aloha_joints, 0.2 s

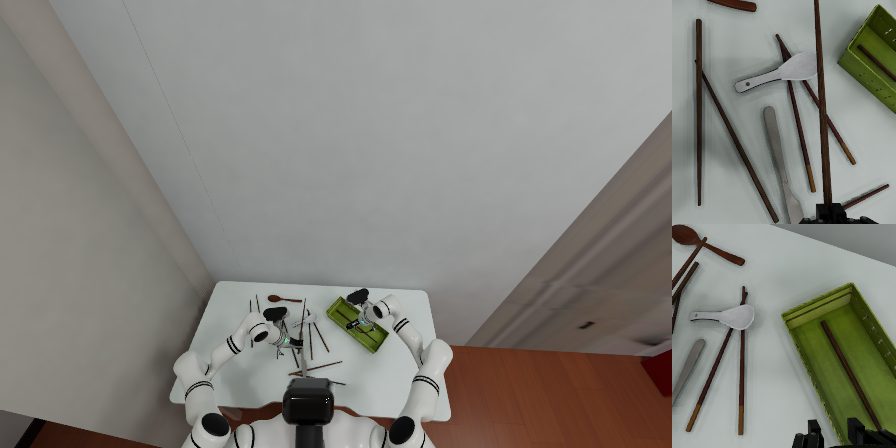R joints 53 86 -120 -67 74 70 5, 446 -127 128, 19 30 -93, 49 -85 -17, 28. L joints -43 -89 115 97 -63 -82 -54, 350 99 140, 16 -30 -94, -4 -95 30, 6. Camera -73 -64 1306, 70 1 -72, 1 -100 0
[-0.756, -1.552, 2.006, 1.693, -1.099, -1.430, -0.939, 0.10, 0.925, 1.497, -2.089, -1.169, 1.297, 1.218, 0.090, 0.45]

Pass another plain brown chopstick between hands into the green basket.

[-0.779, -1.558, 1.975, 1.676, -1.136, -1.422, -0.935, 0.00, 0.918, 1.491, -2.078, -1.226, 1.288, 1.217, 0.179, 0.45]
